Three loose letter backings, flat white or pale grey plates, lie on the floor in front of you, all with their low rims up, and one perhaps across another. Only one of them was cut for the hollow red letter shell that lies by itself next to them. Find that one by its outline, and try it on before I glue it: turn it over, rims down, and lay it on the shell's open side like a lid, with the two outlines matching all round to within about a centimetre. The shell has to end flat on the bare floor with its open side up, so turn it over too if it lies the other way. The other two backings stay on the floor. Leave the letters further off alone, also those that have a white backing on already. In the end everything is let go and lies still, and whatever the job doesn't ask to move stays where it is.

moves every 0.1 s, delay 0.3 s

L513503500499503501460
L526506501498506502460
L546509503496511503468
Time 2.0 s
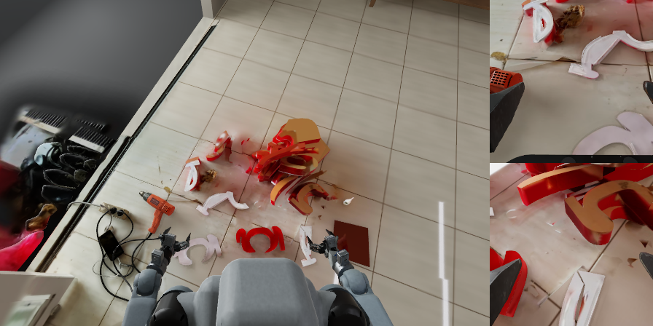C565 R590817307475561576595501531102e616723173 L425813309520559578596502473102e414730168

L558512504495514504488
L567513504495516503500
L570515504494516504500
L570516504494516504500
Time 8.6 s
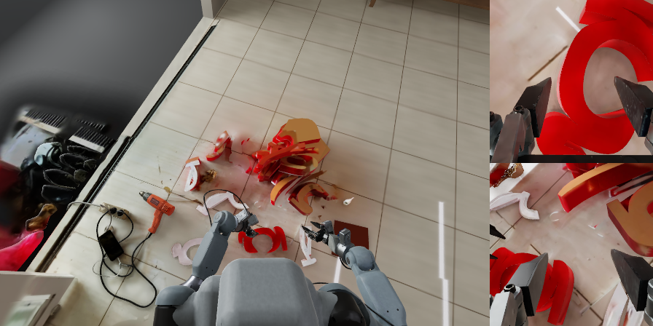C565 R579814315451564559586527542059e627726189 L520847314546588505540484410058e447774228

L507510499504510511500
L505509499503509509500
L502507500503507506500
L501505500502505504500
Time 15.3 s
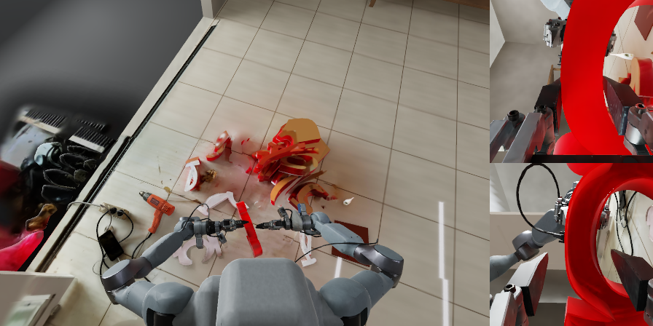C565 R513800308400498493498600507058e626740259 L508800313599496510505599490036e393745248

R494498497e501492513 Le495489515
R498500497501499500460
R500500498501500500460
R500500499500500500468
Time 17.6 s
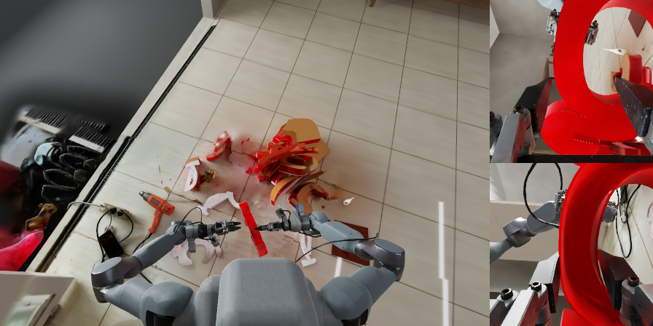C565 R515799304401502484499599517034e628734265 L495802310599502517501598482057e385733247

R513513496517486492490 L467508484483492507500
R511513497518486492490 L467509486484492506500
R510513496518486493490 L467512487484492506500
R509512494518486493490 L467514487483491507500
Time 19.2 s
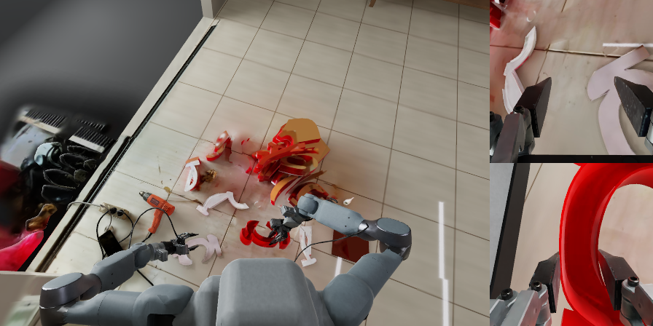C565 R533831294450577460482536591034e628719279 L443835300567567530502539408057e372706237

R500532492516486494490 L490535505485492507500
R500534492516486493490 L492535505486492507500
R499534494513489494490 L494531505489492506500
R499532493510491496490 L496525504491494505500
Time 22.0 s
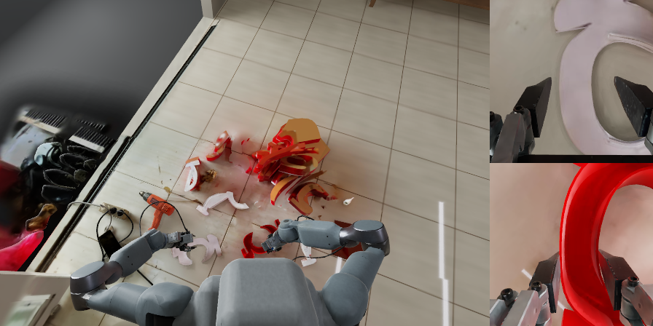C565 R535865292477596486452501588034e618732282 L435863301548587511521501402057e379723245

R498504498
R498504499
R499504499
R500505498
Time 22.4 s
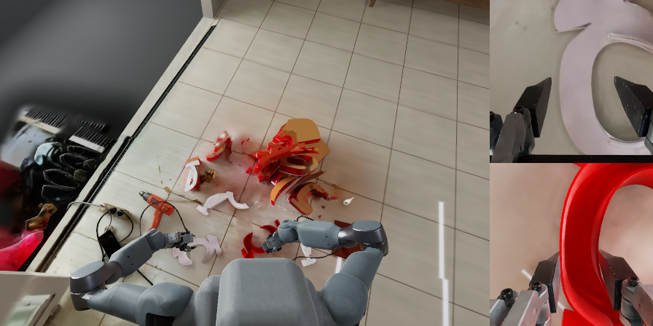C565 R534866292477596486452501588034e617733282 L435863301548587511521501402057e379723245

R500500500
hold
hold
hold
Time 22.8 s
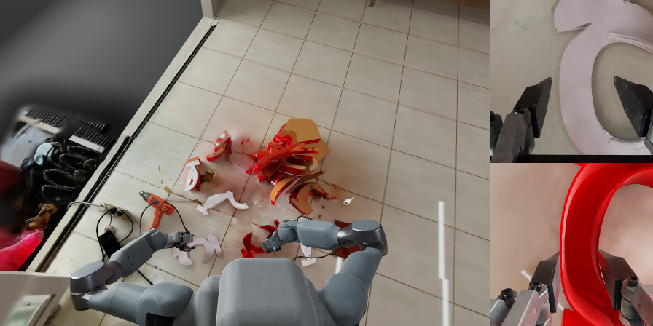C565 R534867292477596486452501588034e617733282 L435863301548587511521501402057e379723245

R500501499500500500516 L500503501
R500501499500500500516 L500506502
R500501499500500500513 L500505502
R500501499500500500505 L498505502
L498507502
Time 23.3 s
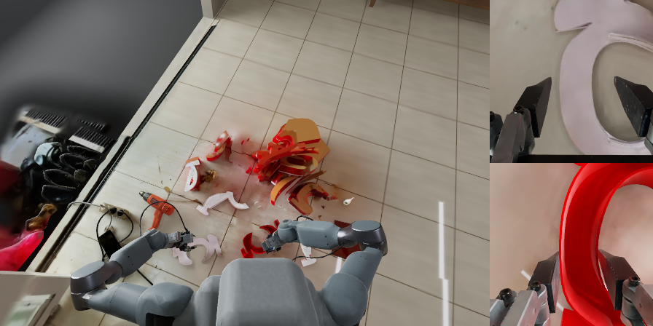C565 R534867292477596486452501588044e617733282 L435864301548587511521501402057e379724245

L499506502
R500500498 L499505502
R500499498 L498506502
R500498499 L499505502
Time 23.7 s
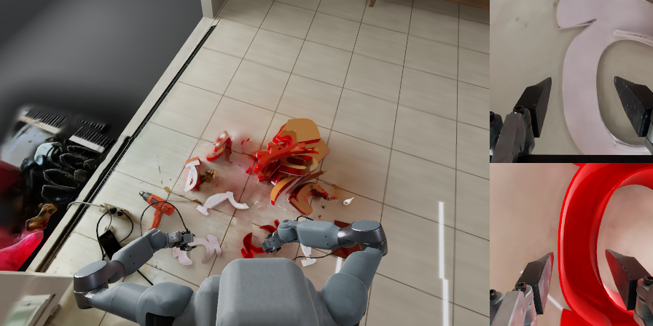C565 R534867292477596487452501588049e617733282 L435866302548587511521501402057e380725246

R500496499 L499505501
R500493499 L499506501
R499493499 L499506501
R498493499 L499506500
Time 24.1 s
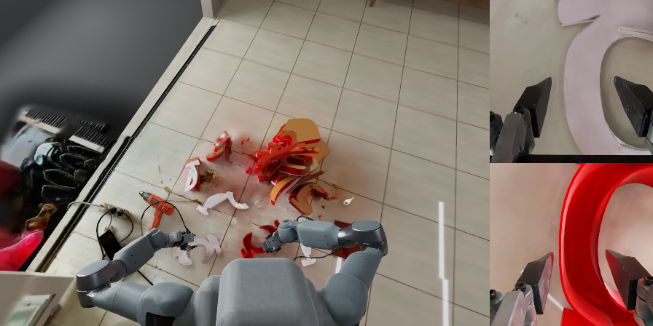C565 R534867292477596487452501588049e617733282 L435868303548587511521501402057e381727246

R499492499 L499506500
R499492500 L499505500
R499492500 L499504499
R498492500 L499504499
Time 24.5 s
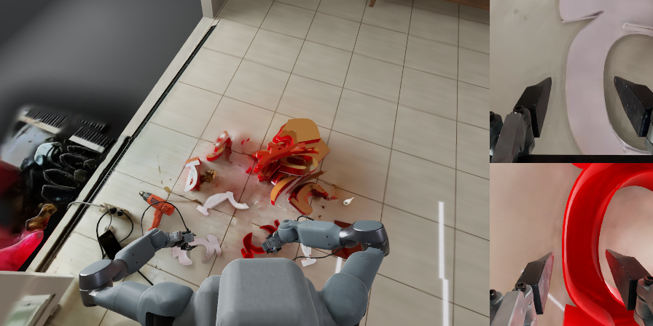C565 R534864292477596486452501588049e618731282 L435870303548587512521502402057e382729247

R499493500 L500504499
R499493500 L500504499
R499492499 L499504499
R499492500 L499504499
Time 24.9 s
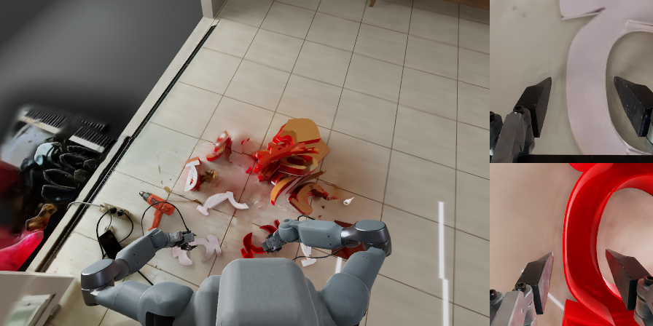C565 R534861292477596487452501588049e619730282 L435871303548587512521502402057e382730247

R500500500 L500500500
R500500500
L500500500
R499499499
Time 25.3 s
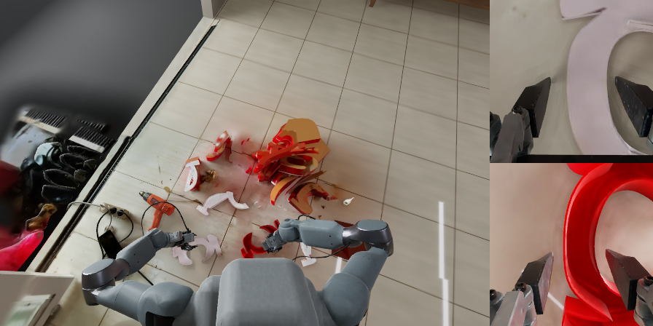C565 R534860292477596487452501588049e620729282 L435871304548587512521502402059e383730248

R499499498
R499499498 L500500500500500500490
L500499500500500500490
L500499500500500500463
L499500500500500500467
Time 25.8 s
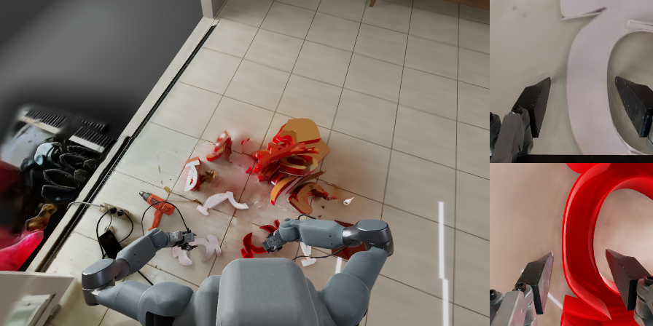C565 R534860292477596487452500588049e620729282 L435871303548587511521501402058e383730248

L499500500500500500478
L499500500500500500483
L499501500500500500483
L499501500500500500483
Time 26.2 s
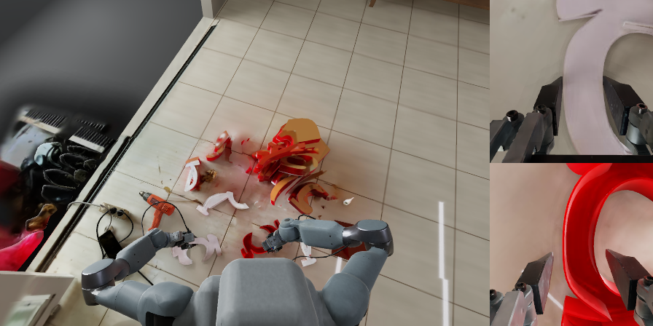C565 R534860292477596487452501588049e620729282 L435871303548587511520501402037e383730247

R502494500502499503512 L499492501
R503488500505498506512 L500484501
R506480498508496509508 L507472502498498497490
R506473495510494513500 L516464503495496493490
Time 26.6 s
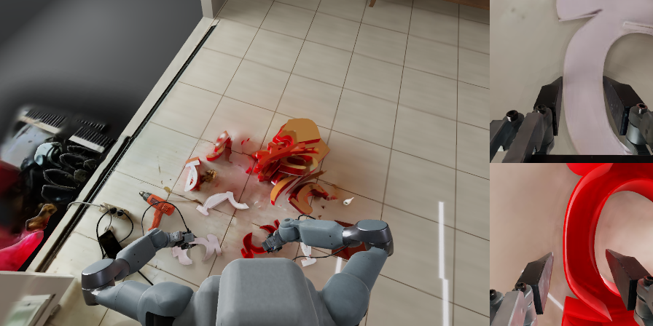C565 R534859292475596487452499588052e622727280 L435870303548587511520501402037e382728247

R509470494511494515500 L523462506490494490490
R511469493512494515500 L526464507487492488490
R513470492512493515500 L530468509487491486490
R515472490511493515500 L531472508486491485490
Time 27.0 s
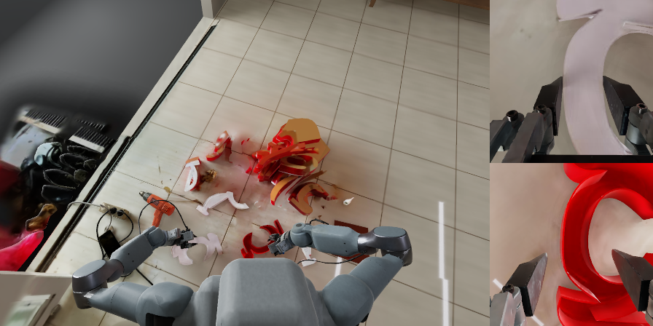C565 R537850292462593497448481583060e631721273 L438860303553585507525493403037e379724246

R519475491511494514500 L532476508485490485490
R521476491511495514500 L531478509484490486490
R523478492511494514500 L532481508484490486490e512521503
R527481493511494514500 L534482509485490486490e514522501
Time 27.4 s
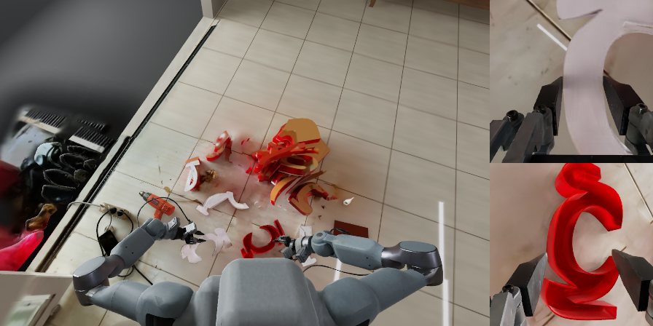C565 R543836290440579509448452570060e643708257 L453846305571570498534464413037e381726248

R513488502511495514500e502501489 L535484508485489486490
R499494508510495513500 L535486506484490486490
R482498513511494514500 L536487506484490485490
R475502514512494514500 L536488506484490485490
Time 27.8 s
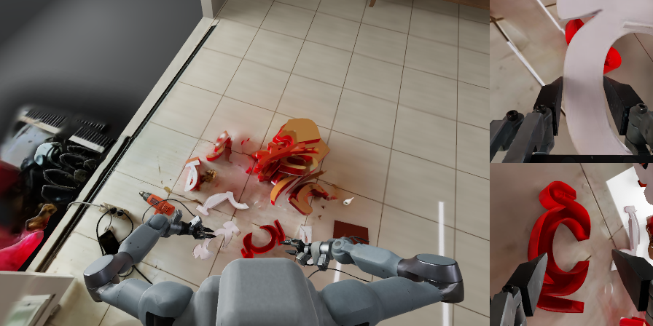C565 R550827289423562515455430556060e646704250 L468838308585553495535438430037e386734250

R472505511512494514500 L536489505484490486490
R474506511511494514500 L536489506484490486490
R474506512511494514500 L537490505484490485490
R474506513512494514500 L537491505484490486490e524526491
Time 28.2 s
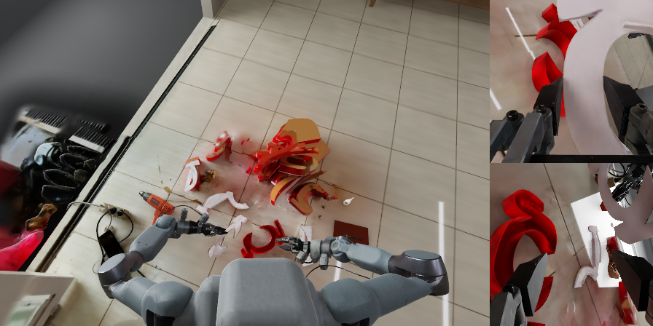C565 R539824294410540516469413539060e641715255 L483832310595532498527417451037e393743252

R474506512512494513500 L536493504484490486490e524524490
R476506512511495512500e468541511 L536492506485489486490
R480505511509496510500e470535508 L530496502487492489490
R484506510508497509500 L525497501489494490490
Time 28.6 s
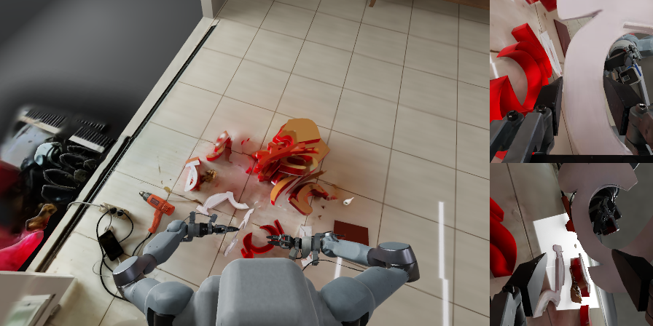C565 R526824298402516512487403521060e631730263 L499828312599512507513404475037e402752250

R489505507506498506500 L516498502492495493490
R493505505504498504500 L511500500495496495490
R498504502 L504501500498498498490
R500504501
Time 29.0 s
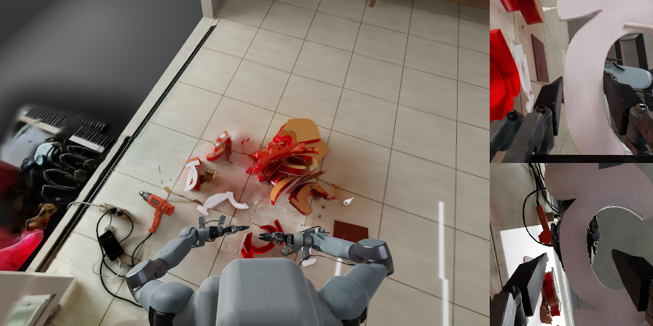C565 R518824301400500508500400509060e621741267 L510826313599499515500400491037e409758248

R501502499
R500501498
R500501498
R501501498
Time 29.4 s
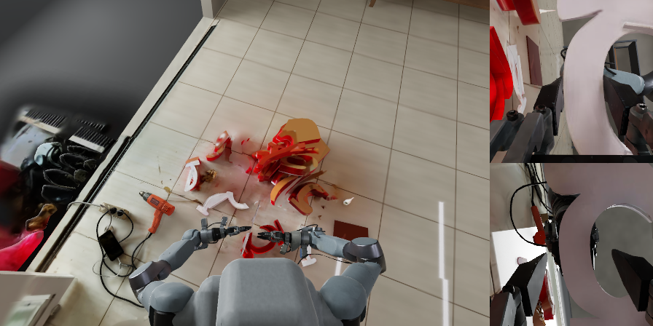C565 R517824302400498507502400507060e617744268 L512826312599498517499400493037e411760247

R501501498
R500501498
R500501498
R500501498
R500501498
R500501498
R500501498
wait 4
R495501502
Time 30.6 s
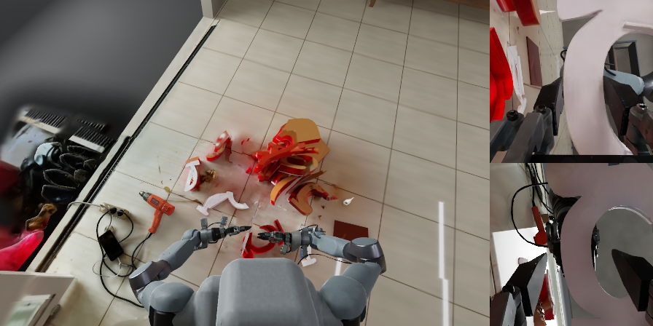C565 R518825302400499507502400507060e617744268 L511826313598498517499400493037e411760247

R491502503
R485502505501500499500
R483502508
R482499508
R483497509 Le497496506
R488498507 Le496496507
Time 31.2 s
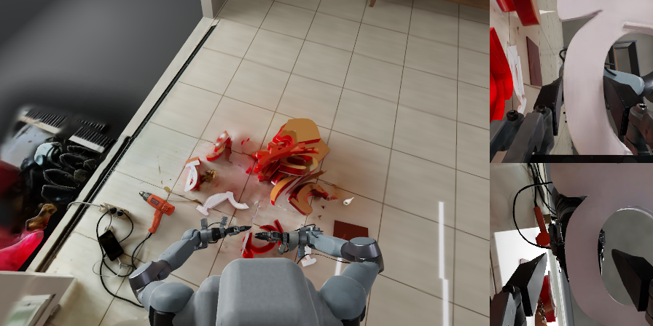C565 R513826302400500506500400507060e615745269 L511826313598498517499400493037e411759247

R489498506e497504498 L501502498
R493498504e498504496 L501502498
R495499503
R497500501500500500460
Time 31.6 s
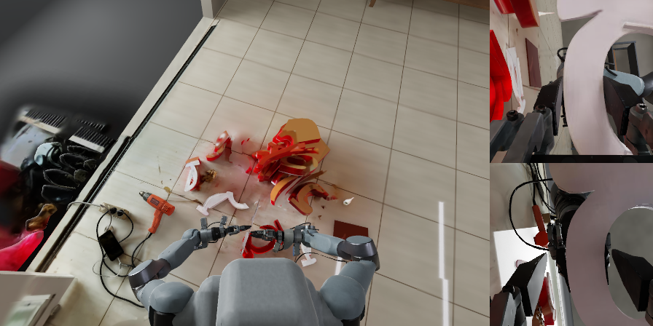C565 R508826305400500506500400506060e613747270 L511826313598498517499400493037e410759249

R498500500500500500460
R500500500500500500469
R500500500500500500482
R500500500500500500482
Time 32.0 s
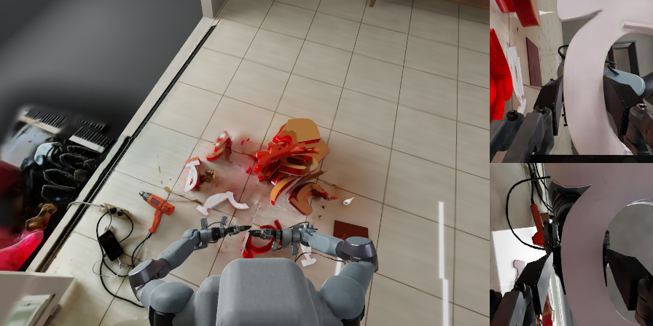C565 R506826306400499507501400506038e613747269 L511826313598498517499400493037e410759249

R500500500500500500482
L500499499500500500526
L500499499500500500526
L500500500500500500520
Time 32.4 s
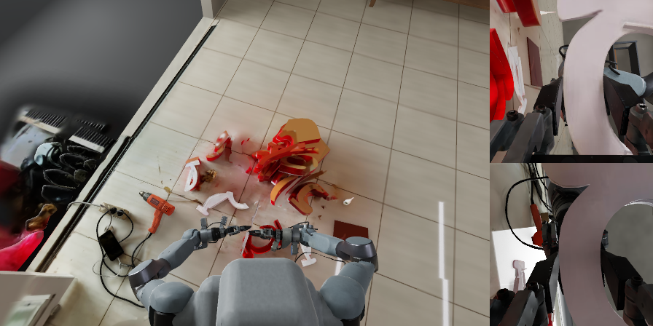C565 R506826306400499507501400506038e613747269 L511827313598498517499400493037e410759249

L499501500500500500506
hold
hold
hold
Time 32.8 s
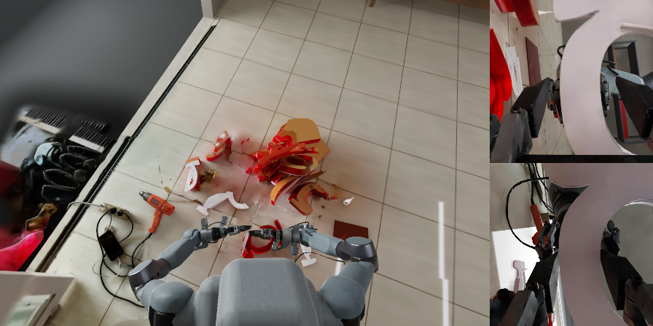C565 R506826305400499507501400506038e613747269 L511826313598497517498400493060e410759249

hold
R503500499 L493501502
R506500498 L486500504
R511501495497502497490 L473500506502498505500
R514502493494504494490 L464500507504497509500e471479496
R514500490490505491490 L459496505507496513500e461471488
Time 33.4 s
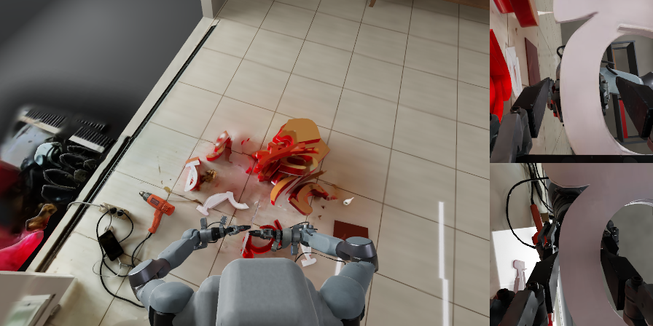C565 R507826305400499507501400506038e614747269 L510826313598497517498400493060e409758249

R511498488487506489490 L462495501509496516500
R510496486486507487490 L463490500511494518500
R508496486485508487490 L464489498511494519500
R506496486486508487490 L465486495511495518500
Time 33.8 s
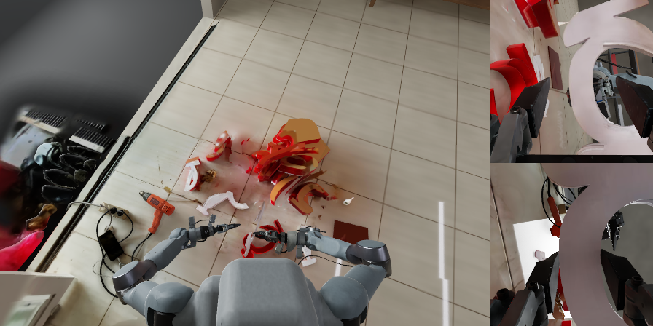C565 R515829303402516514487403520038e624739264 L492827316596515524519403484060e396747244

R506497486486508487490 L466487495511495518500
R506498486486508487490 L465488494511495519500
R505499487486507487490 L466488493511495519500
R505501487486507486490 L465489492511494519500e482456484
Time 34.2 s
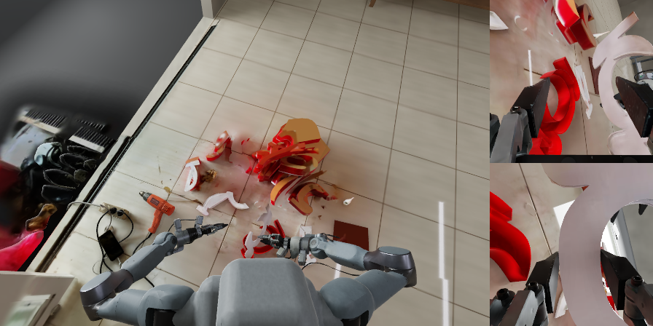C565 R520831299410539520471413540038e634729258 L477825317587534535545414474060e383732236

R505503488486508486490 L466489491510494519500e486457487
R504504488486508487490e503496494 L466489491510495519500
R503506489486508486490e500501497 L466488492511495519500
R503508491486508486490 L466490490510494519500
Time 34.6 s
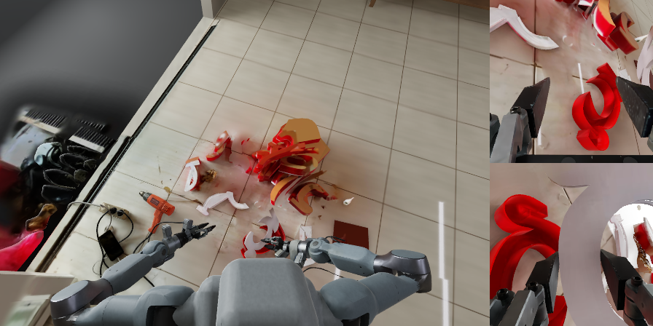C565 R525835294424562519460432561038e639721255 L459821316570551550570437467060e374714230

R501509490485508486490 L466492487509494519500
R500510493486508486490 L468492488509495518500
R499511495486507486490 L468492489509495518500
R499513496486507487490 L473493490507495515500
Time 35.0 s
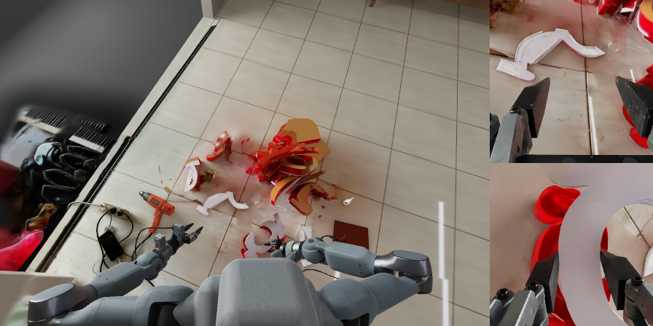C565 R529840289442581512456457579038e639722255 L442817314547560565588467467060e370698229

R500513500488508487490 L478494490506496512500
R502513502490507488490 L485496493504498509500
R500511502491505490490 L489499494502498506500
R501508503494503493490 L495499497502499503500
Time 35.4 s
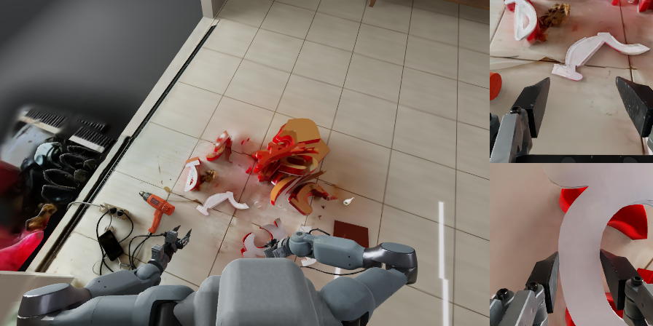C565 R529846286462592499460484590038e633728262 L429814311526560576596494471060e370690230

R500506504496503495490e490510505 L500500497
R501504502498502497490e495507500
hold
hold
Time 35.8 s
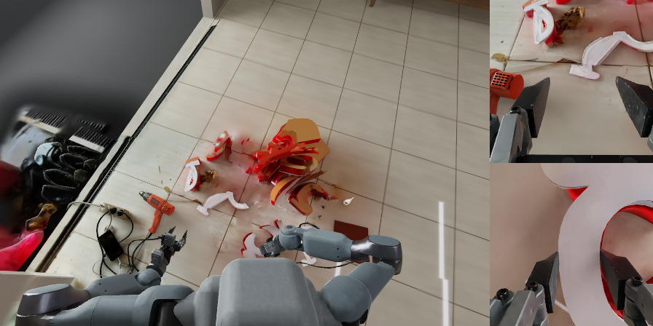C565 R530850286475596490465501594038e626734268 L425813310520558579596503473060e370689231

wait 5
R497504502
R495508505
R494512506
R494514506
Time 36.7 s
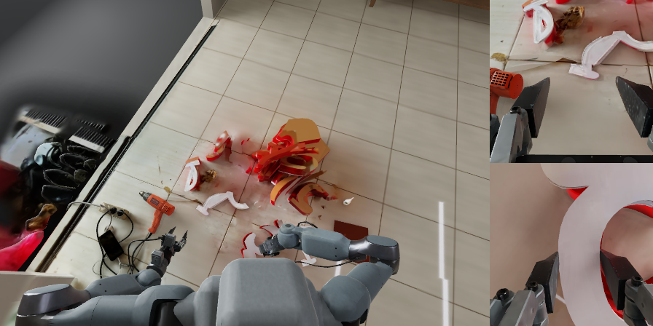C565 R529851287475596490466501594038e624736269 L425813309520558579596503473060e370690231

R496515504
R498514502
R500512501
R500509500e498506494
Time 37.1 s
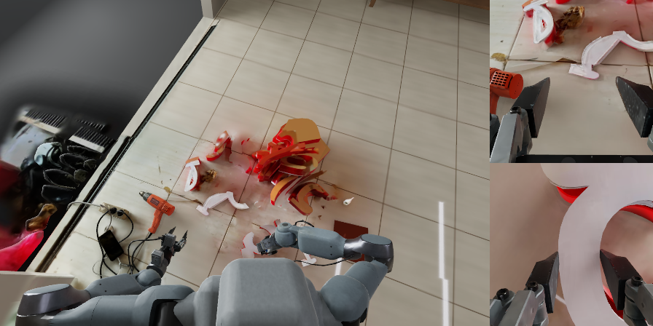C565 R527856289475596490466501594038e621738270 L425813309520558579596503473060e370690231

R500506500e500505494
R499503499
hold
hold
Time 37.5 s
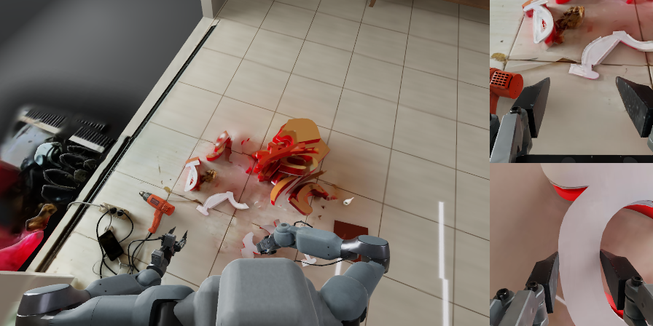C565 R527860289476596490466501594038e620741269 L425813309520558579596503473060e370690231

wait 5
R500501501
R500502501
R500503501
R500503500
R500502500
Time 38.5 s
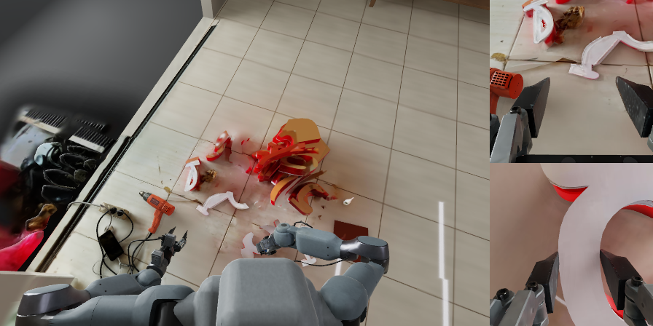C565 R527860289475596490466501594038e620741269 L425813309520558579596503473060e370690231

R500502500
R500501500500500501516
R501501500500500501516
R502501500500500500513
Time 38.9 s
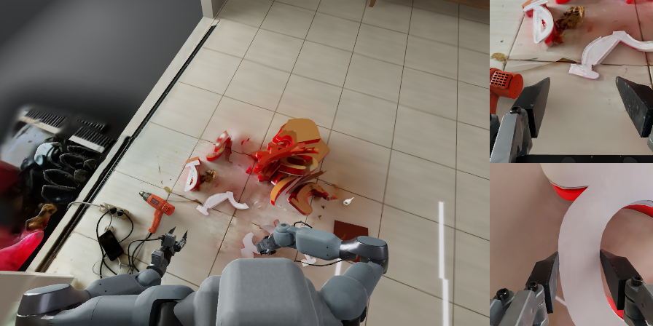C565 R527861289475596490466501594038e619742269 L425813309520558579596503473060e370690231

R502501500
hold
R502500499
R502500499
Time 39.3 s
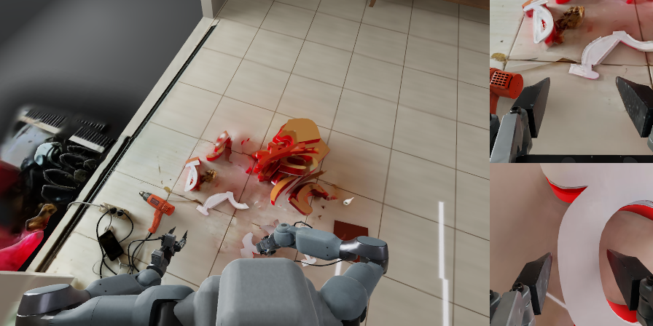C565 R527861289474596490465500594052e620742268 L425813309520558579596503473060e370690231

R501493499
R501485499
R500470500
R499459502
R504454503e518483492
R511454504e521481489
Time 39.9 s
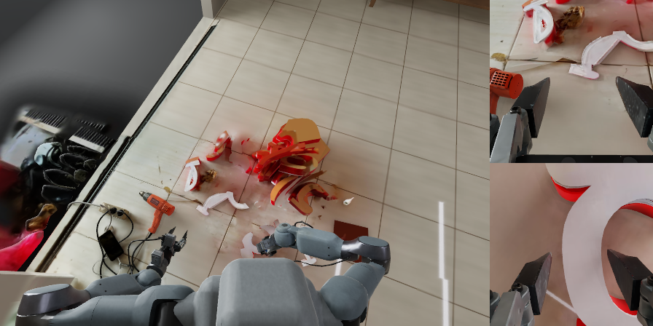C565 R528856289475596490466501594052e622739268 L425813309520558579596503473060e370690231

R525460506
R535464508
R535474509
R530482508
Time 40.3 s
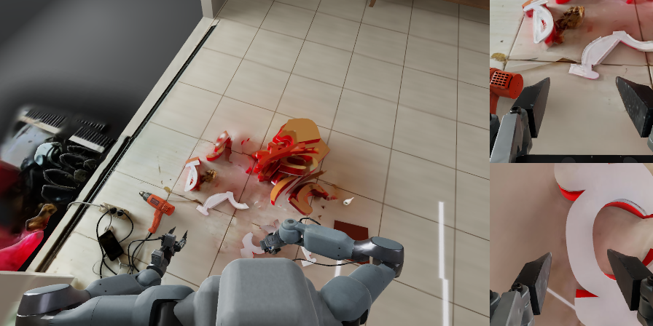C565 R533839290475596490465501594052e629731265 L425813309520558579596503473060e370690231

R516491504
R505496502
R498498499
R499499499
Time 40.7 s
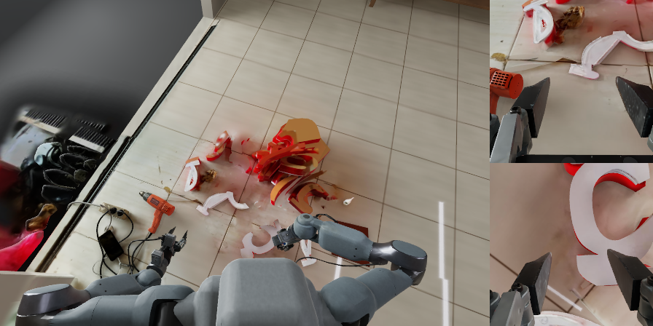C565 R546832294475596490466501594052e637722261 L425813309520558579596503473060e370690231

hold
hold
hold
hold
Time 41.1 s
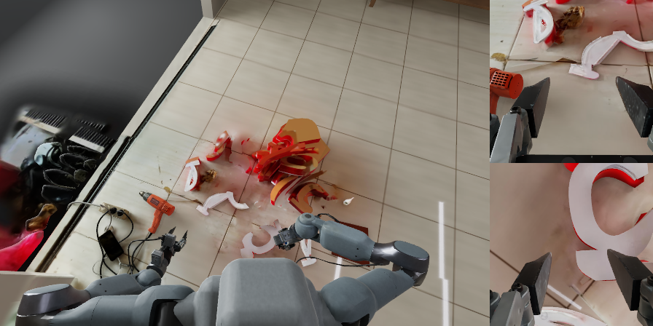C565 R546832294475596490466500594052e637721260 L425813309520558579596503473060e370690231

hold
hold
hold
hold
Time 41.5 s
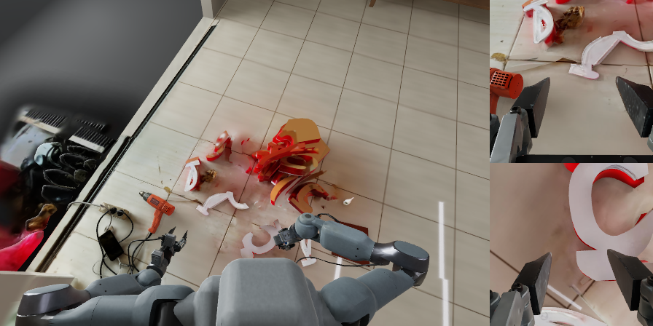C565 R546832293475596490466501594052e637721260 L425813309520558579596503473060e370690231

hold
hold
hold
hold
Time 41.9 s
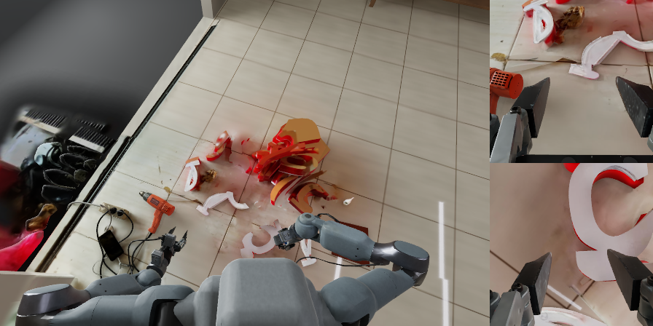C565 R545832293475596490466500594052e637721260 L425813309520558579596503473060e370690231

done
